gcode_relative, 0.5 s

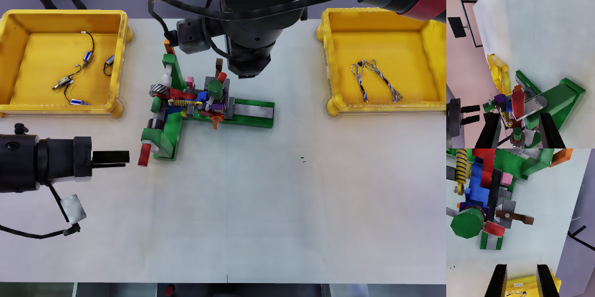R 440 -25 229, 30 7 -95, 94 13 31, 29. L 252 188 166, 17 -86 -48, 6 49 -87, 39. Camera 143 3 602, 29 0 -96, 1 -100 0

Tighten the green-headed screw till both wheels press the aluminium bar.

T1 G91 G1 X-10.3 Y10.4 Z-0.3 A-2.0 B4.0 C3.5 S30.0
T2 G91 G1 X0.0 Y0.0 Z0.0 A0.0 B0.0 C0.0 S39.1
